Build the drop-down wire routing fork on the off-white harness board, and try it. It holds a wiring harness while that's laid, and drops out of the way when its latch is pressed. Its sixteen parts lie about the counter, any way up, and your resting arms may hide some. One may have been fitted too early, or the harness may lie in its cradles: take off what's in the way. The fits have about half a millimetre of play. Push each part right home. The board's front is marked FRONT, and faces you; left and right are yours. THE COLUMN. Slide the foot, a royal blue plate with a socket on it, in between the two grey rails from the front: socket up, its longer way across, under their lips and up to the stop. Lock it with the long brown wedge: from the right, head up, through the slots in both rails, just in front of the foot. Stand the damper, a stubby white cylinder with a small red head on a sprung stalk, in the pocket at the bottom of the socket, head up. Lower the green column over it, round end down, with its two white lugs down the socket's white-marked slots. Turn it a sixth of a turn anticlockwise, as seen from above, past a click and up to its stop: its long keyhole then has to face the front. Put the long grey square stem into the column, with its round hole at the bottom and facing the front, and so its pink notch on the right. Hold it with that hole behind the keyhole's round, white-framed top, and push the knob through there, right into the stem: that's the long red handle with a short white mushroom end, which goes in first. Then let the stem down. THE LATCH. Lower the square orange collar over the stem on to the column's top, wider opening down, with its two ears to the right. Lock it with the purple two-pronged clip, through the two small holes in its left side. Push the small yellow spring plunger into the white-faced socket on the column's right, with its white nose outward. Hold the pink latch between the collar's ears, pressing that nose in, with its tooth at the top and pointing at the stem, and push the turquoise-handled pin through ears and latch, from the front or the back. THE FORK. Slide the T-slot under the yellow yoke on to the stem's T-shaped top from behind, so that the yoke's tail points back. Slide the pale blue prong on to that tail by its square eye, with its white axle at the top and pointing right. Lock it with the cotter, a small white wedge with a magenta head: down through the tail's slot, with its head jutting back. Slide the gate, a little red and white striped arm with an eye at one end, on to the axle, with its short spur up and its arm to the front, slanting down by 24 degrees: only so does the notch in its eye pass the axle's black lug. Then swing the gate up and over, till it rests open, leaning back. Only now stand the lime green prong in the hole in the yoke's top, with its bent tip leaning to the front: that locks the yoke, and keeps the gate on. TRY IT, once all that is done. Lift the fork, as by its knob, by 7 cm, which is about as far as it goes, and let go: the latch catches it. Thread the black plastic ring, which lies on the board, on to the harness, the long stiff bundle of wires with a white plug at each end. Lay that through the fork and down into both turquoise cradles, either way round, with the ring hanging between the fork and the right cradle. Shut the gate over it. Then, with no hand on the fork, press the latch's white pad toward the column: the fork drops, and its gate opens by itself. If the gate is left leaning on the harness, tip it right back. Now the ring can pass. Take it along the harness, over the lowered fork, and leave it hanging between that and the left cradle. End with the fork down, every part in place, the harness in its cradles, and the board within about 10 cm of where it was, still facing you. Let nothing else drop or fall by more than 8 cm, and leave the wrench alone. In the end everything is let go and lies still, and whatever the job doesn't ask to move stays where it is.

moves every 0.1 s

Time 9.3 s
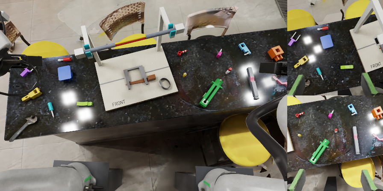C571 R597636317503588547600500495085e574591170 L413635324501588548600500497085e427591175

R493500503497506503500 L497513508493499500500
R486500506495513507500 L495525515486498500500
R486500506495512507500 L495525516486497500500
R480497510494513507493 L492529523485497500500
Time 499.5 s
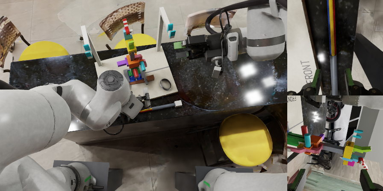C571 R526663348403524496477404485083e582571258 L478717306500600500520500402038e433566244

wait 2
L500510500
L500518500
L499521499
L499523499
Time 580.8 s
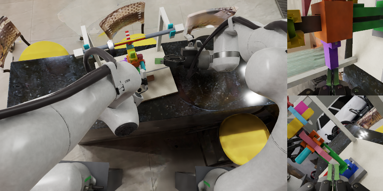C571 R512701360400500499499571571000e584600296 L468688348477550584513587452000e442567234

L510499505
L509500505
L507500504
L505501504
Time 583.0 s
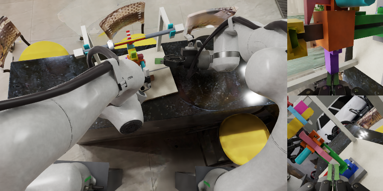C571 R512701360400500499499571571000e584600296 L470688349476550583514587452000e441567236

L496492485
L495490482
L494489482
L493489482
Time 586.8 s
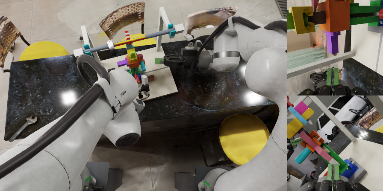C571 R512701360400500499499571571001e585600296 L469683340476550583513587452001e443569217

R512495500500500500526 L500496494500500500526
R514493500500500500523 L500495493500500500523
R515493498500500500540 L500494491501500500540
R514493496499499500538 L500493490501500500539
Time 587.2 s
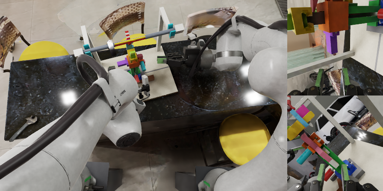C571 R515700361400500501500570571029e586599295 L469683339476551583513586451033e443569216

R513494495499498500534 L499492489501500500531
R513494495499498500528 L498493488501500500522
R511494495499498501519 L496493489502500500513
R511493495498498501536 L496493490502500499530
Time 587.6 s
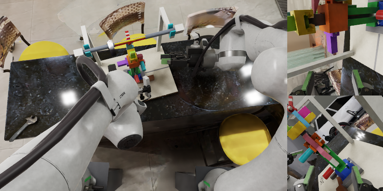C571 R518699361400501501502570572059e587598294 L470682338476551583513586451061e442570214

R511493494498497501527 L495494490501500499526
R509494494498497501526 L495495491501500499523
R507494494498497502517 L495495492501500499514
R505494495498497502508 L495496493501500500505
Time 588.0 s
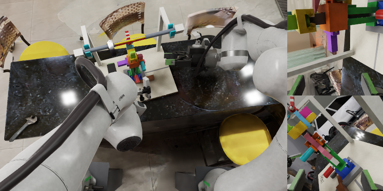C571 R519699361400501501502569572086e587598294 L470682337477550583513586451085e442570212

R504495494498497502500 L495496493
R504495495498497502500 L496496493
R504496495498497502500 L496496494
R504497496498498501500 L496496495
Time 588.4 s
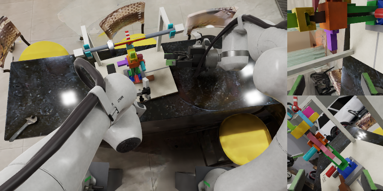C571 R520698360400500500500570572086e587598294 L470681336476550583513586451085e442571211

R502498499 L497497496
L498498498
hold
hold
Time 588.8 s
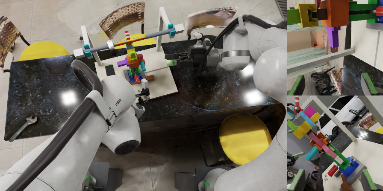C571 R520697359400500499499571571086e587598294 L469680335477549584513587452085e441571208

hold
L500502501
L500502501
L501502501
L501502501
L501502501
L501502501
L501502501
R501502500
hold
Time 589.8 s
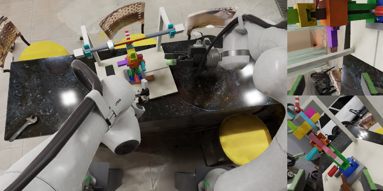C571 R520697360400500499499571571086e587598293 L469681335476550583513587452085e441571208

hold
hold
L501499502
L500499502
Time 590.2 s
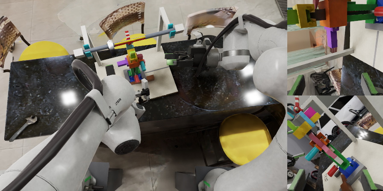C571 R520697360400500499499571571086e587598293 L469681335477550583513586452085e441571209

hold
hold
hold
hold
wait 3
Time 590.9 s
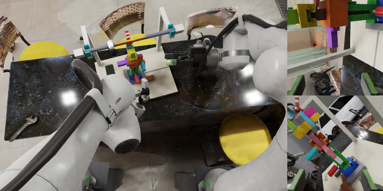C571 R520697360400500499499571571086e587598294 L469681335476550583513586452085e441571209

hold
hold
hold
hold
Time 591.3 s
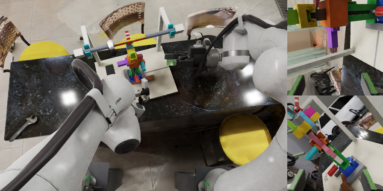C571 R520697360400500499499571571086e587598294 L469681335477550583513587452085e441571209

hold
hold
hold
hold
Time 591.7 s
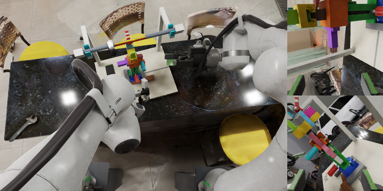C571 R520697360400500499499571571086e587598294 L469681335477550583513587452085e441571209

done
